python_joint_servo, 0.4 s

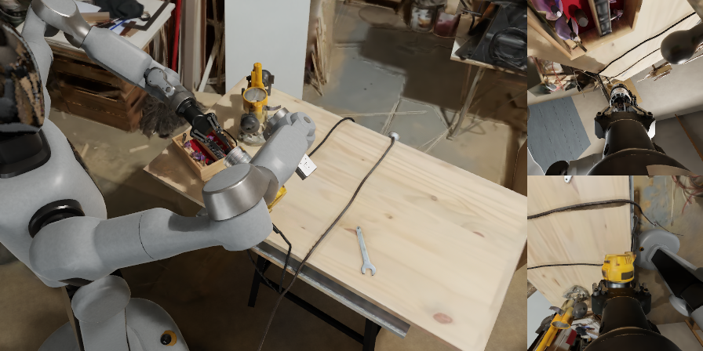R joints 52 62 -102 86 -120 10 59, 486 -58 134, -12 38 -92, -95 -31 0, 69. L joints 138 27 -66 -104 126 40 -18, 452 54 178, 21 -96 -20, 89 10 44, 19. Camera 71 -817 1185, 32 56 -76, 87 -50 0
right.servo_j([0.910, 1.080, -1.778, 1.507, -2.091, 0.178, 1.032])
right.gripper.move(0.069)
left.servo_j([2.407, 0.469, -1.150, -1.812, 2.205, 0.699, -0.308])
left.gripper.move(0.019)

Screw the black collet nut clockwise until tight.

right.servo_j([0.911, 1.080, -1.778, 1.507, -2.091, 0.178, 1.034])
right.gripper.move(0.028)
left.servo_j([2.420, 0.461, -1.169, -1.813, 2.223, 0.696, -0.305])
left.gripper.move(0.032)
